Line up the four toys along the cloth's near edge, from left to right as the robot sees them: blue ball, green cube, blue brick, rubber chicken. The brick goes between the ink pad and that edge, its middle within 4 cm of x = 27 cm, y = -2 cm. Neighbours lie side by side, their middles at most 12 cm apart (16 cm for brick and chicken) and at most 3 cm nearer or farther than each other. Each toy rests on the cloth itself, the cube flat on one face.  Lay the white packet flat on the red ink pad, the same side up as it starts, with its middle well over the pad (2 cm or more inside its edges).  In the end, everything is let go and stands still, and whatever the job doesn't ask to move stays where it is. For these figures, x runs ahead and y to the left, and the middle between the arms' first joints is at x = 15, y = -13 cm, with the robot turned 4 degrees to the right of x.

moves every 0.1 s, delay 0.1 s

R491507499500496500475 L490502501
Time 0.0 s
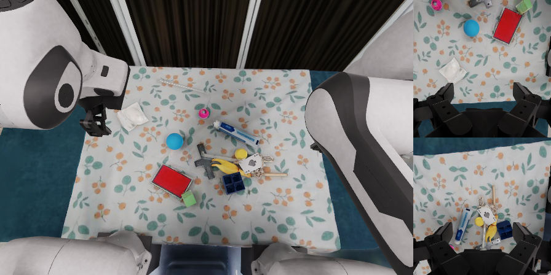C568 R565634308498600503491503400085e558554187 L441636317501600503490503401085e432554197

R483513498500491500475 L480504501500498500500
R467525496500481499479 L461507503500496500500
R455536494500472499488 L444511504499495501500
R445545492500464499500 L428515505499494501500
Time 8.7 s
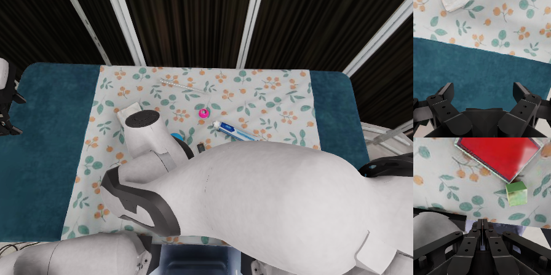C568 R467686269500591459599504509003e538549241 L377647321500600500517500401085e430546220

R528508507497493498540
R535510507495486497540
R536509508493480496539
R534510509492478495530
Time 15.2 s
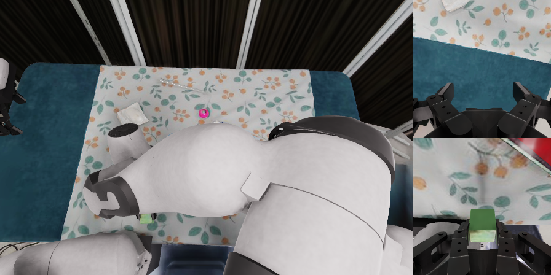C568 R454702261503585448600498502032e523560254 L377647321500600500517500401085e430546220

R483514502497503502490
R484506502497502503490
R484501502498502503490
R485499502498501503490
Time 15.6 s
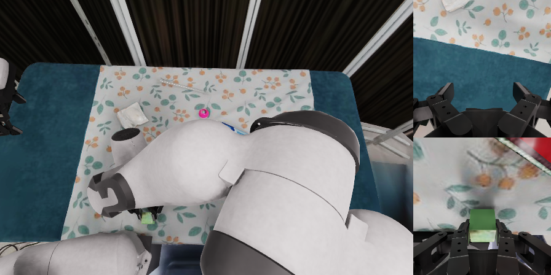C568 R454708261503585447600497501032e519564258 L377647321500600500517500401085e430546220

R485499502498501503490
R485499502498501503490
R485499502498501503490
R485499502498502503528
R487499502498502503528
R491500502498501503528
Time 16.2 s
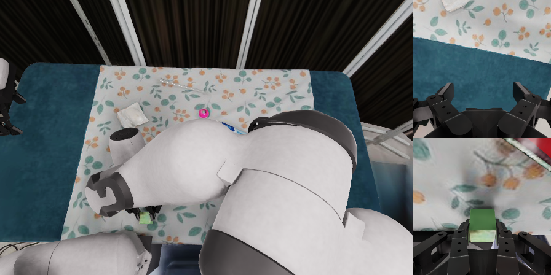C568 R451708261502585447600498500036e518565258 L377647321500600500517500401085e430546220

R496499501498500502520
R500496501499500501511
R502494501
R503494500
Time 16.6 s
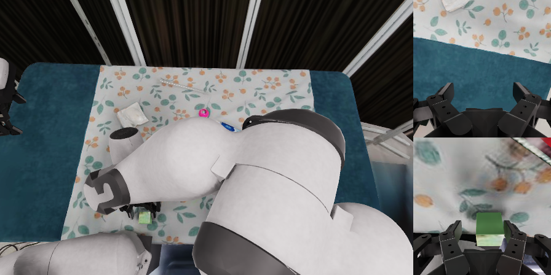C568 R449710262500584446600499499060e517567259 L377647321500600500517500401085e430546220

R504494499
R504494498
R504495498
R504495498
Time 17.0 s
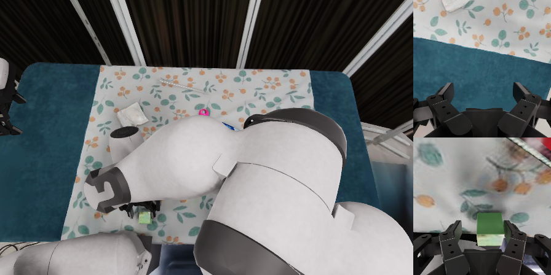C568 R449709262499584446600500499060e517566260 L377647321500600500517500401085e430546220

R505496498
R504498498
R503499498
R502500499
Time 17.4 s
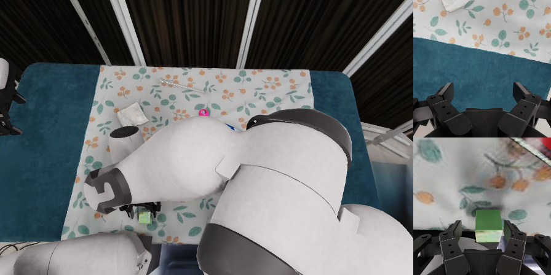C568 R449708262500584446600500500060e518566259 L377647321500600500517500401085e430546220

hold
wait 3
R499490503
R499479505
R501462514
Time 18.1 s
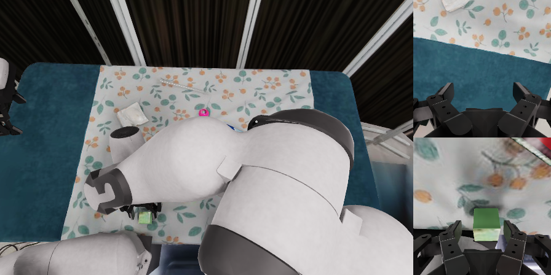C568 R450707261500584445600500500060e519565258 L377647321500600500517500401085e430546220

R503449522
R510446541505500500500
R517449558508500499500
R526464573512500498500
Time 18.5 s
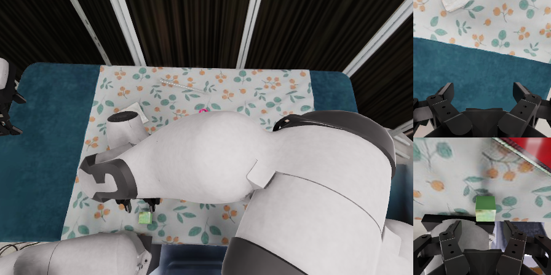C568 R451694268498584446600502499060e525560255 L377647321500600500517500401085e430546220

R531478581514500497500
R532491584514499497525
R532500584514499497525
R530505583514498497521
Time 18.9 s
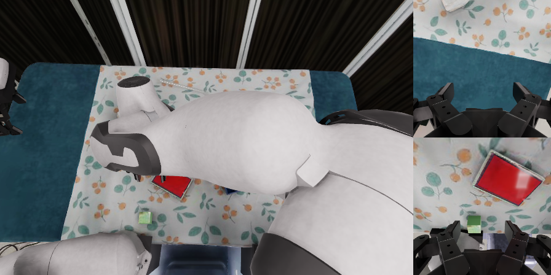C568 R459686291497590457600502498068e532556254 L377647321500600500517500401085e430546220

R527508583514498498512
R522513577513497498500
R517517571511497498500
R512520559509497498500
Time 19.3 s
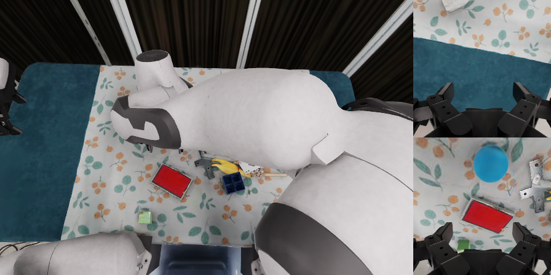C568 R469685312498594467600501497085e534557258 L377647321500600500517500401085e430546220

R507521550507497499500
R502518535505497499500
R499515524504497499500
R497511517504498498500
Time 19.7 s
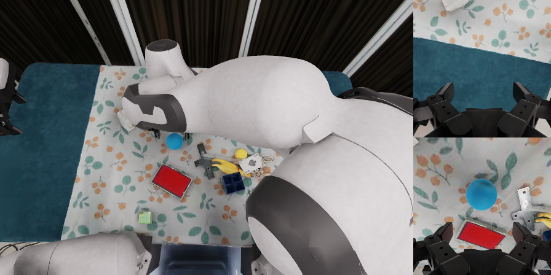C568 R473688323498596471600501497085e533559263 L377647321500600500517500401085e430546220

R496509514504498498500
R496508513504498498500
R497508512504498498500
R496508510503498499500
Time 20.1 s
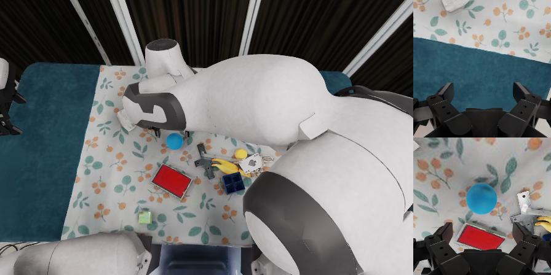C568 R473689325499596472600501499085e533560264 L377647321500600500517500401085e430546220

R497507506
R497504503
hold
hold
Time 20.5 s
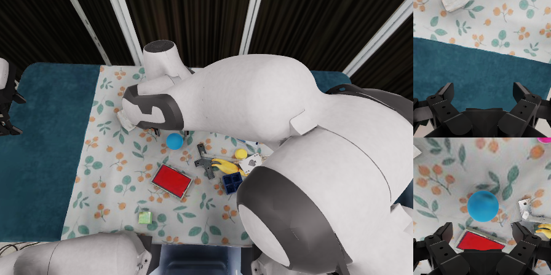C568 R472691327500596474600500500085e532562265 L377647321500600500517500401085e430546220

R501498499
R502498499
R502498499
R502498499
R502498499
R501498498
R501498498
R501498498
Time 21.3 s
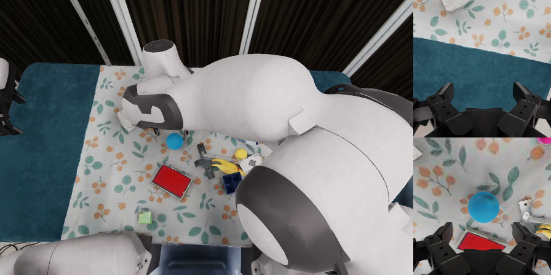C568 R472691327500597474600500500085e531562266 L377647321500600500517500401085e430546220

R501509498
R502520499
R502532499
R501541499
R500543499
R499541499
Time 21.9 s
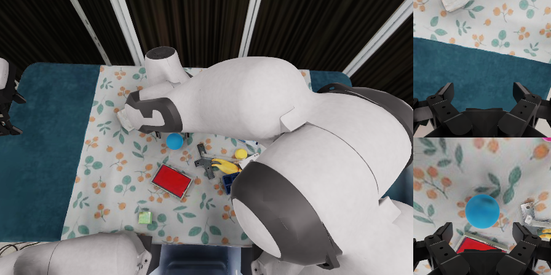C568 R473697327500597474600500499085e530564267 L377647321500600500517500401085e430546220

R498533499
R498525499
R498516500
R497510501
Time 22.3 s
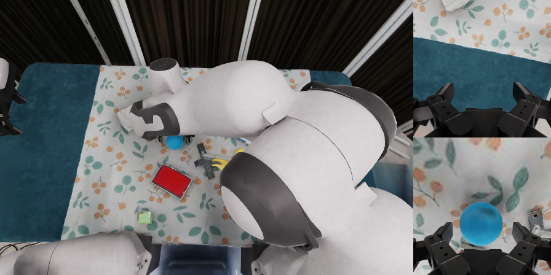C568 R473706326501597474600499499085e528567271 L377647321500600500517500401085e430546220

R497507502
R497506502
R498506501500499501460
R498505501500499501460
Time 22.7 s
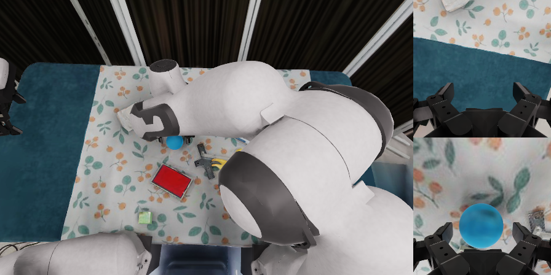C568 R473706326500597474600499499083e527568271 L377647321500600500517500401085e430546220

R498505501500499501460
R498504501500499500460
R498503501500499500460
R498503500499499500460
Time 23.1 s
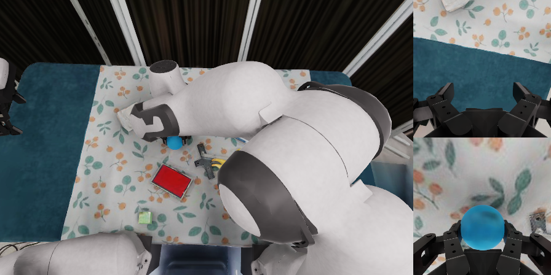C568 R473707326500597475600499499052e527568271 L377647321500600500517500401085e430546220

R499503500499500500460
R499503500499500500460
R500503500
R500503500
R500503500
R500503500
R500503499
R500503499
R500503499
R500503499
R500503499
R500492499
R500480499
R496461493498500500490
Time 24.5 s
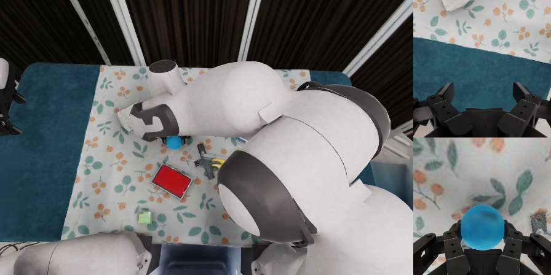C568 R472707327500597475600500499052e527568271 L377647321500600500517500401085e430546220

R494442487496500500490
R482434468494500500490
R472433451492501500490
R462449433490503500490
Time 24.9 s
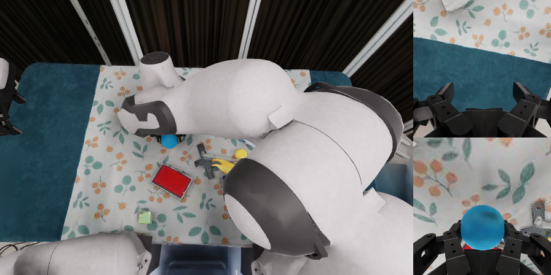C568 R468697323501596472600500502052e528565268 L377647321500600500517500401085e430546220

R456465423488504500490
R454479418487504499490
R455487417487504499490
R456489419487504498490
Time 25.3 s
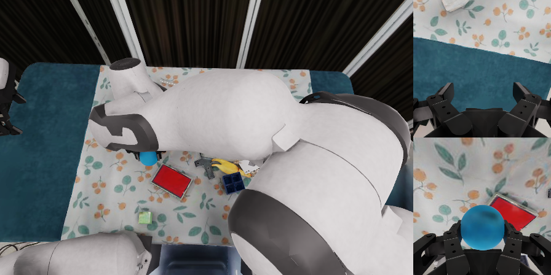C568 R453688303500593462600501503052e527562262 L377647321500600500517500401085e430546220

R456490421487504498490
R457492425488504498490
R457494430489504499490
R461504440490504499490
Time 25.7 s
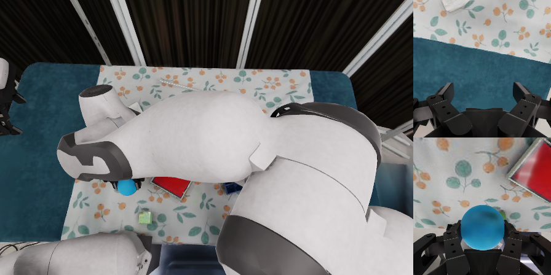C568 R439688280501588453600501503052e522563260 L377647321500600500517500401085e430546220

R465513448492504499490
R473525463494504499490
R478533474496504499490
R485534485497505499490
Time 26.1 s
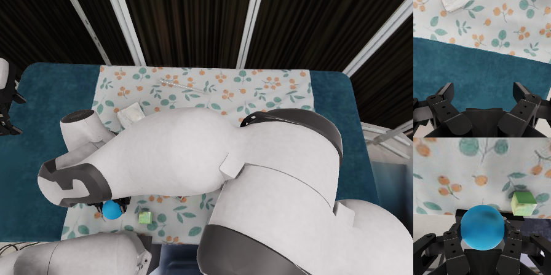C568 R430693264502585447600500504052e517567260 L377647321500600500517500401085e430546220

R489532492498505499490
R492524496499505499490
R494517498499504500490
R494508499500503500490
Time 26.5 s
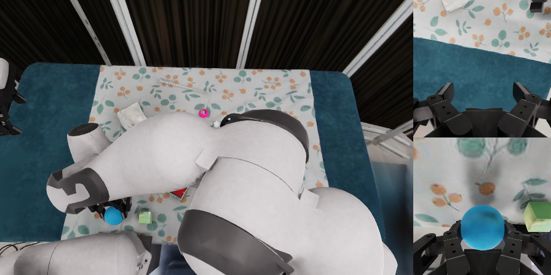C568 R428705261501584446600500502052e512573263 L377647321500600500517500401085e430546220

R495503500
R495499500
R497500499
R497499499
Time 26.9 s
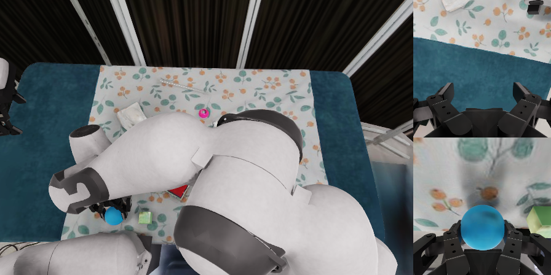C568 R427707261501584446600500502052e511575264 L377647321500600500517500401085e430546220

R498500499
R498499499
R498499500
R499499500500502499528
R500500500500502499528
R500499500500501500528
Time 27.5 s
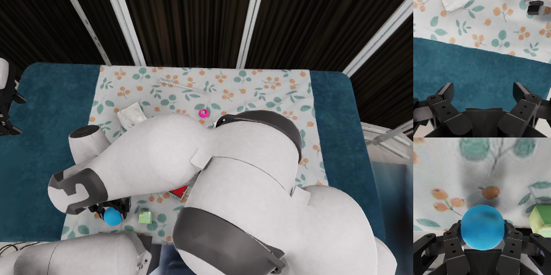C568 R426707261500584446600500500056e510575264 L377647321500600500517500401085e430546220

R501498500499501500520
R501497500499500500511
R501497501
R501497500
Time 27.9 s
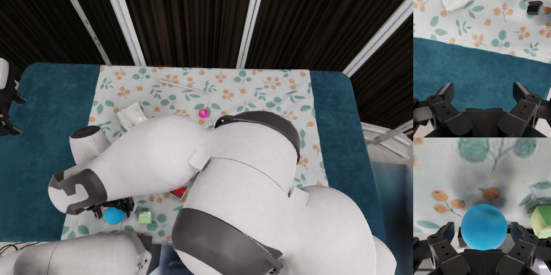C568 R426707261500584446600500499080e510575264 L377647321500600500517500401085e430546220

R501497500
R501497500
R502497500
R502497500
R502497500
R502497500
R502497500
R502498500
R501498499
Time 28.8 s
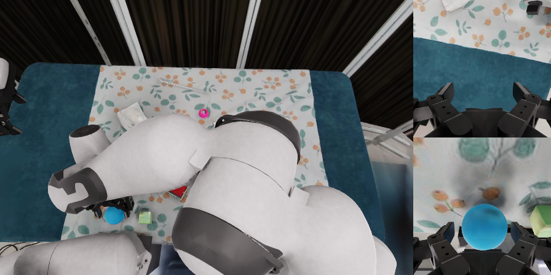C568 R426707261500584445600499499080e510575264 L377647321500600500517500401085e430546220

hold
hold
hold
hold
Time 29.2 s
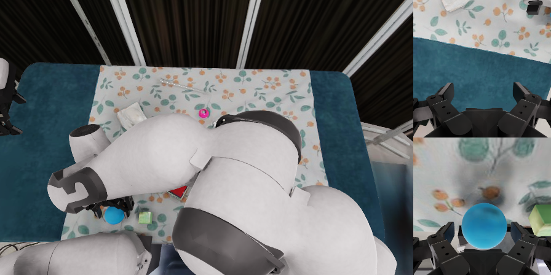C568 R426706261500584445600499499080e510575264 L377647321500600500517500401085e430546220

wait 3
R502491502
R502481504
R508465509
R513453513
R533450518501498500500
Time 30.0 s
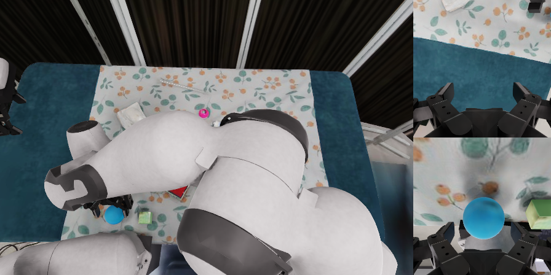C568 R427701263500583444600500500080e513572263 L377647321500600500517500401085e430546220

R551453521502497500500
R570467522502495500500
R581479521502494500500
R587491519502493500505
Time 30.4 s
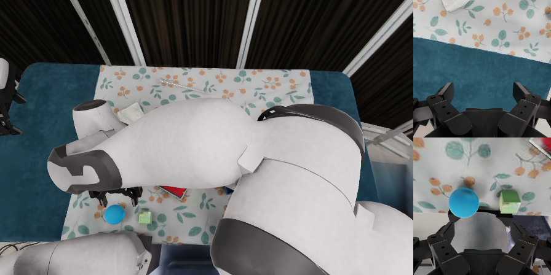C568 R439688269501583444600500503080e522563259 L377647321500600500517500401085e430546220

R589497518502492499505
R589500519503491499500
R588500519503491499500
R587499520503491499500
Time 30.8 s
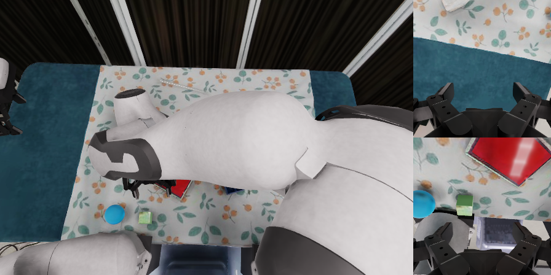C568 R464687276505583444600501510085e533556255 L377647321500600500517500401085e430546220

R586498520503490499500
R586498520502490500500
R585498520502490500500
R582500520502491500500
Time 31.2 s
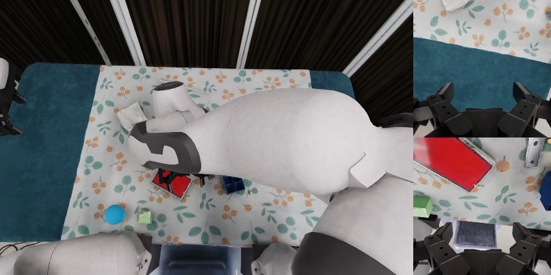C568 R489687282510583445598500518085e541552251 L377647321500600500517500401085e430546220

R579501519502492500500
R570503517502493499500
R562505515502494499500
R548507513502495499500
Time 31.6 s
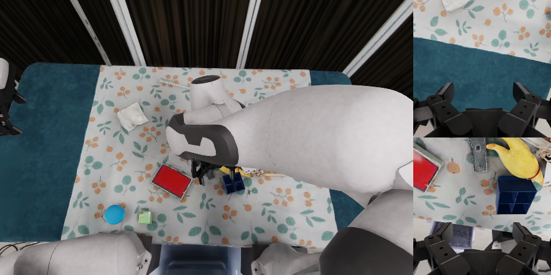C568 R512688287513583446597501524085e547550249 L377647321500600500517500401085e430546220

R538509511502495500500
R523508509502496500500
R512506508503497500500
R505505508503498500500
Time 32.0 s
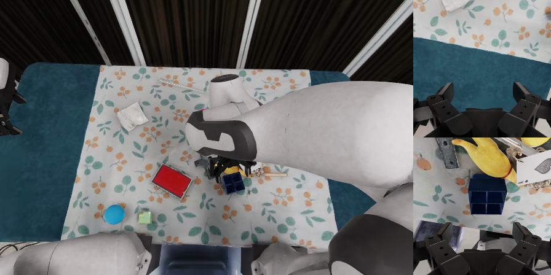C568 R523689288514582445596501527085e549549249 L377647321500600500517500401085e430546220

R502504508504498499500
R502504508504498499500
R502504508504498499500
R501504506503499499500
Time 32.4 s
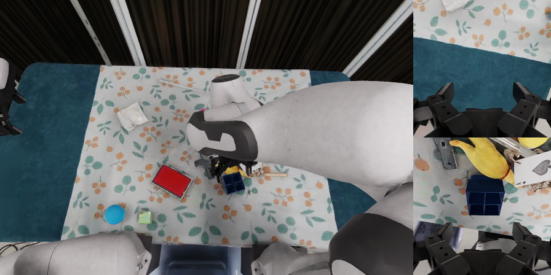C568 R523689289515583446596501528085e549549249 L377647321500600500517500401085e430546220

R501503503
R500502501
hold
hold
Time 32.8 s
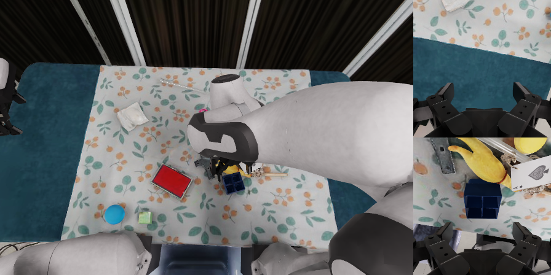C568 R524690290516584448596500529085e549549249 L377647321500600500517500401085e430546220

hold
hold
hold
hold
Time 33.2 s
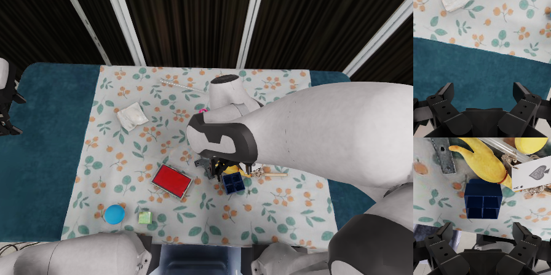C568 R524690290516584448596500529085e549549249 L377647321500600500517500401085e430546220

R501510499
R501520497
R501530494
R501536492499501500500
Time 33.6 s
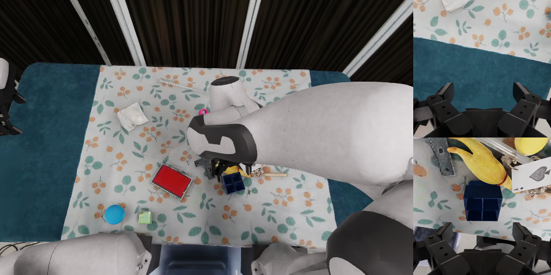C568 R524692290516584449596499528085e549550250 L377647321500600500517500401085e430546220

R501535492
R501532494
R500525496
R500519497
